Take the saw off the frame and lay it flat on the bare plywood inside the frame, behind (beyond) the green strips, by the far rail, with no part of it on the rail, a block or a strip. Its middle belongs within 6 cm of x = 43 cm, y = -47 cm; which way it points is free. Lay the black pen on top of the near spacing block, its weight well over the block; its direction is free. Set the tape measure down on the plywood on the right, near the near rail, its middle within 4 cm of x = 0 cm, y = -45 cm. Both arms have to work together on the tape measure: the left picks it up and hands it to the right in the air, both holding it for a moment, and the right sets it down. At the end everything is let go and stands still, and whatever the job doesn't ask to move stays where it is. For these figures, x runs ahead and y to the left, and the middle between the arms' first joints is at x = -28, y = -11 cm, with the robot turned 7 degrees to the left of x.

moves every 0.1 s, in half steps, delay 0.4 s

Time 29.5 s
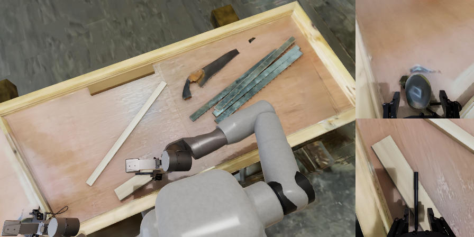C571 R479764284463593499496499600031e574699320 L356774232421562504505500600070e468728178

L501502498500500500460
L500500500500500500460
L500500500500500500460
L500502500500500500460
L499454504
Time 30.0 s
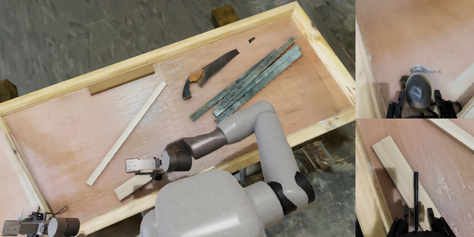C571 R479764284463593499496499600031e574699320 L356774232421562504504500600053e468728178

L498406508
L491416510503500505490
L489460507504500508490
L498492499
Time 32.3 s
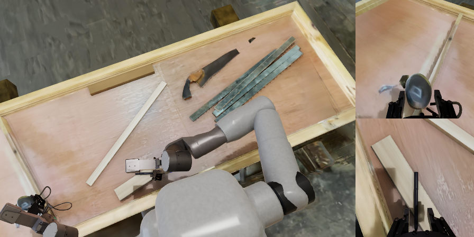C571 R479764284463593499495499600031e572695323 L366750253427554541549499587053e463717163

R510486520503494509538 L556502568500552506490
R520474536507488517526 L557502564499552508490
R526464544508484521507e578436512 L560504561499552508490
R530458556511482525500e595426505 L568504557499554508490
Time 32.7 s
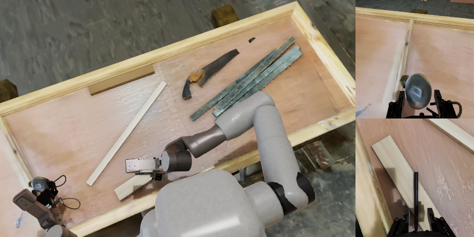C571 R479764284462592499495499600037e573690324 L377748269445549568579502562052e453707155

R528452564514478528500 L570504556501554509490
R524456562512478527500 L576506552501552509490
R516460562510478526500 L579506548501552511490
R508466553509480524500 L586506546501552511490
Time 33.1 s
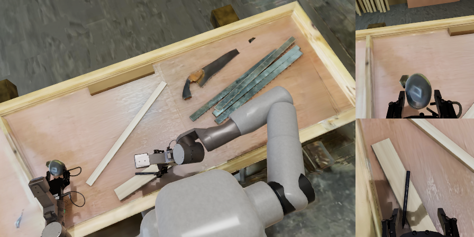C571 R482758292450587499485492599069e585683325 L390747284473546585596506527052e441700154

R504472552510484522500 L589506543501552509490e443498541
R500476538507486519500 L599506540501554509490e447502546
R500482532504488514500 L601506539503552509490
R500486521503492509500 L607508532503552509490
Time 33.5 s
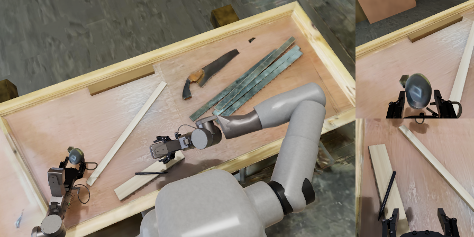C571 R484749304434575497472479594069e602673323 L407747294504543590599513489052e428697159

R500490515502494507500e511500493 L613510528503552511490
R500492500499494504500e508502496 L615508528503552511490
R499496496 L617506529503554509490
R498496493 L608504530504550508490
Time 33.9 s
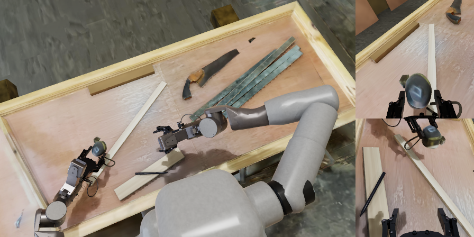C571 R484745312426567495467470590069e608670320 L429749302535544583586520453052e417697169

R498496493 L597500531504544506490
R498494493 L579498528504534506490
R499496491 L566498523503528505490
R500498494 L548500515501520503490
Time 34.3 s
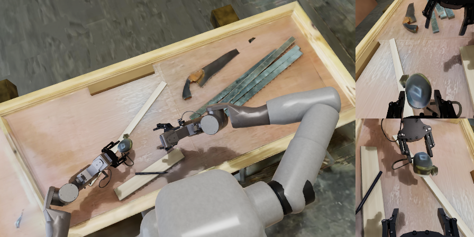C571 R485745314425566494466469589069e609671319 L453752306561547564560527424052e411702182

R499498496 L534500513502514501490
L515500507500506500490
L505498504
hold
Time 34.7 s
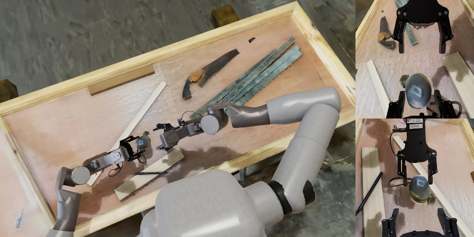C571 R484745313425566494466469589069e609671319 L468752309572549548538530413052e412711195

hold
hold
hold
R485514500
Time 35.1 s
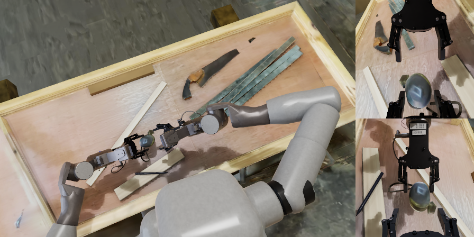C571 R484744313425565493465469589069e609670319 L471752310574549545534531411052e413713198

R468526500
R465536499499502502500
R465534499
R475528498
R481518500
R491508503
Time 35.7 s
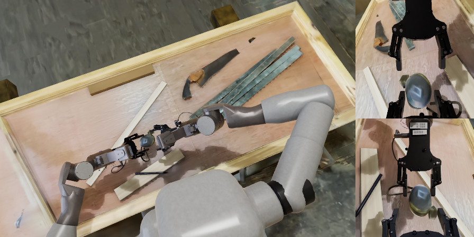C571 R480747313424565493466469589069e605672321 L471752310574549545534531411052e413713198

R497502503
R499500504500500500460
R499500504500500500460
R499500502500500500460
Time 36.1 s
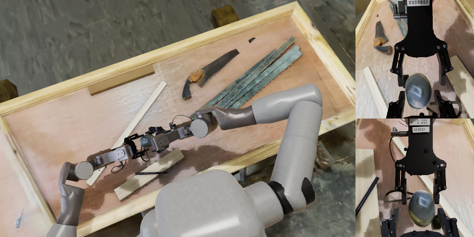C571 R476752312424565493466469589069e599675323 L471752310574549545534531411052e413713198

R500500500500500500460
R500500500500500500460
R500500500500500500460
hold
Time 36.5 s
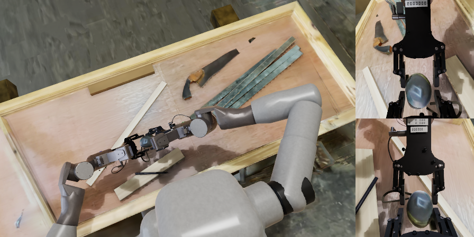C571 R475752313424565493466469589052e599675323 L472752310574549545534530411052e413713198

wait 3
L497500501502500501518
L499500502502500501518
L500502500500500500516
L501504496
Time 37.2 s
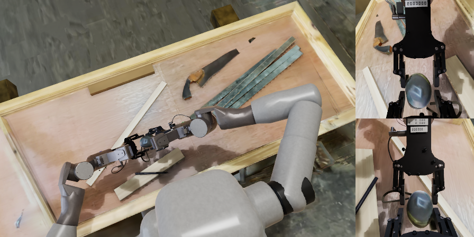C571 R475752313424565493466469589052e599675323 L472752310574549545534530411052e413713198

L501504498
hold
hold
R521502507497502501490 L488492490
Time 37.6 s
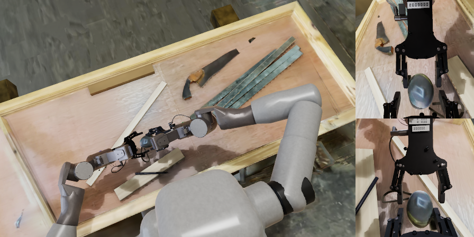C571 R476752312424565493466469589052e599675323 L471752311574549546534531411069e413712198

R542504513496504501490 L476480484
R581508528492508499490 L456464473
R606508536491510501490 L445454468
R624512546489514501490 L454464473
R626512545487514500490e597492420 L468476481
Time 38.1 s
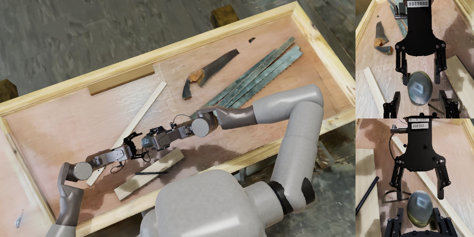C571 R478752313424564493467470589052e602675322 L470751310575549545534531411069e412711197

R627514543489514501490e586494416 L487490489
R630516541489516501490 L495496496
R630518533489514501490
R631520529489514501490
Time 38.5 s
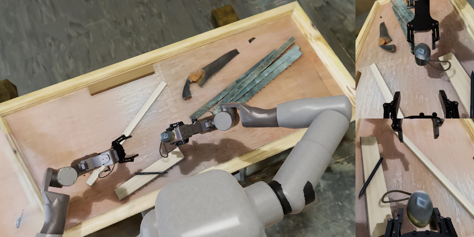C571 R499754319423563492472477593052e619672311 L461743305574549546534531411069e408704192

R634522522489514501490
R636522516489512501490
R635524510488512498490
R634526507488514498490
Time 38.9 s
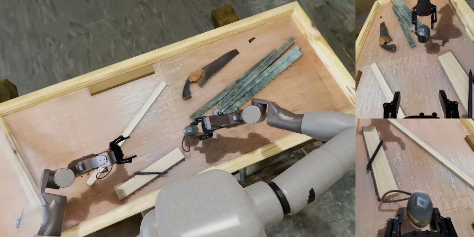C571 R524756326421561494480484597052e633669296 L460742304574549546534531411069e407703191

R627524503490512499490
R622524499492510499490
R609522499492510499490
R599524498492508498490
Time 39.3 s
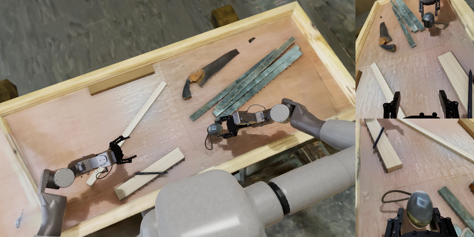C571 R550760328420559495488492599052e639666285 L460742304574549546534531411069e407702191

R578530500494506498490
R563538501496504499490
R540542500
R525544500
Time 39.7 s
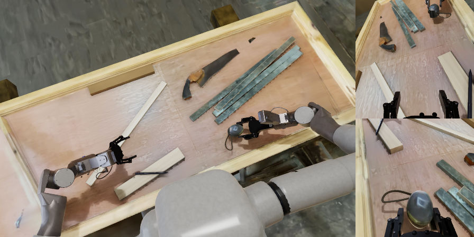C571 R572764328419558496494498600052e641665281 L460742304574549546534531411069e407702191

R513532500
R509524497
R505512497
R503506497
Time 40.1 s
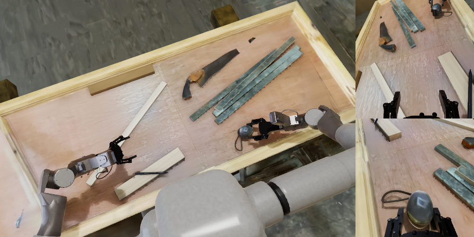C571 R583770329419558497496499600052e639666284 L460742304574549546534531411069e407702191

hold
hold
R503502499498502499518
R503502499498502499518
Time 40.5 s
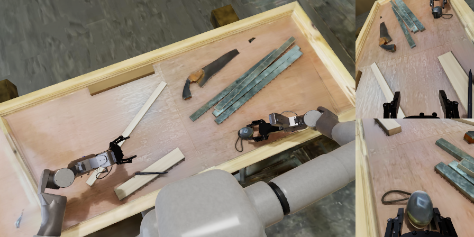C571 R584774329419559497496500600052e637668288 L460742304574549546534531411069e407702191

R503500499500500500516
hold
hold
hold
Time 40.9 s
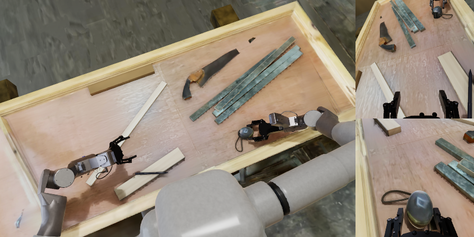C571 R584774329419559497497500600060e637668288 L460742304574549546534531411069e407702191

hold
R511478499
R519456500
R518442510
R515440511
R508460509
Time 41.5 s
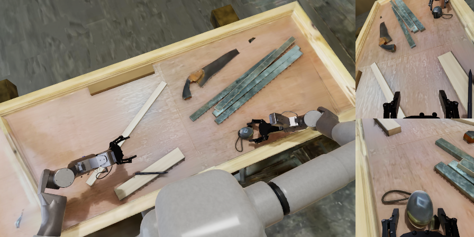C571 R585774328419559497496501600069e638668287 L460742304574549546534531411069e407702191

R499482508
R495494503
R497496503
R497498503
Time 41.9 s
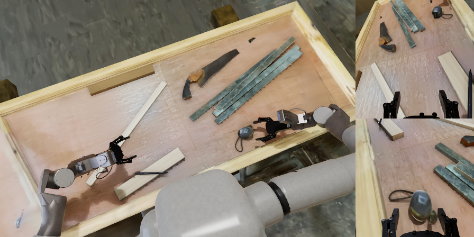C571 R589764328419559496496501600069e641664280 L460742304574549546534531411069e407702191

R497498503
R497498503
hold
hold
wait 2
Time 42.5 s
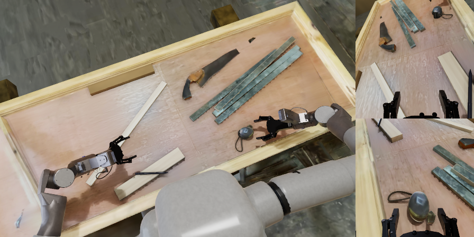C571 R589763329419559497496500600069e641664278 L460742304574549546534531411069e407702191

hold
hold
hold
hold
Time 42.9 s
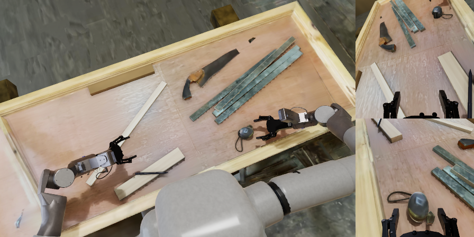C571 R589763329419559497496500600069e641664278 L460742304574549546534531411069e407702191

hold
hold
hold
hold
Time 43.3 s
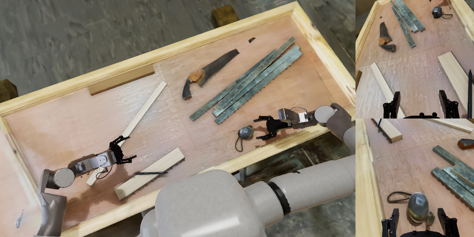C571 R589763329419559497496500600069e641664278 L460742304574549546534531411069e407702191

hold
hold
hold
hold
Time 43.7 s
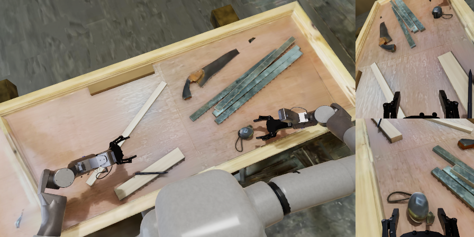C571 R589763329419559497496500600069e641664278 L460742304574549546534531411069e407702191

done
